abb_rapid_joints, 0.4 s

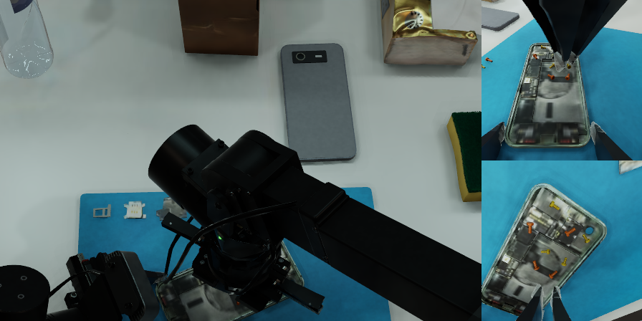R joints 44 123 94 -64 1 76, 288 -18 43, -1 0 -100, -53 -85 0, 9. L joints -27 108 21 58 35 20, 275 52 12, 38 -83 -41, -91 -41 0, 73. Camera 3 0 860, 47 -2 -88, -1 -100 2
T_ROB_R: MoveAbsJ [44.0,122.6,94.5,-63.9,0.8,76.4], vmax, fine, tool0;
T_ROB_R: g_MoveTo 9.0;
T_ROB_L: MoveAbsJ [-26.9,107.9,21.1,58.1,34.6,20.0], vmax, fine, tool0;
T_ROB_L: g_MoveTo 73.1;

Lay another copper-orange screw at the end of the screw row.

T_ROB_R: MoveAbsJ [43.9,121.6,92.9,-62.7,0.4,123.3], vmax, fine, tool0;
T_ROB_R: g_MoveTo 8.6;
T_ROB_L: g_MoveTo 60.8;
